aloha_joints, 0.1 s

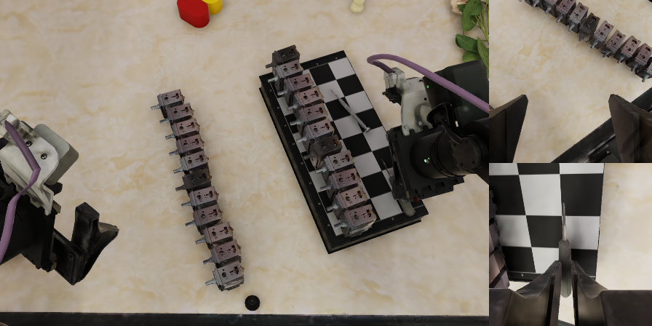R joints 15 81 48 -35 -7 0, 258 -213 66, 29 23 -93, 31 -94 -13, 12. L joints -20 32 43 -47 14 11, 181 208 204, 65 -49 -58, -61 -80 0, 90. Camera -2 -2 752, 40 3 -92, 1 -100 -3
[-0.349, 0.563, 0.745, -0.813, 0.242, 0.187, 1.00, 0.263, 1.422, 0.838, -0.618, -0.125, -0.007, 0.13]

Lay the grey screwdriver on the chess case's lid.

[-0.349, 0.563, 0.745, -0.813, 0.242, 0.187, 1.00, 0.266, 1.409, 0.870, -0.586, -0.142, -0.010, 0.00]
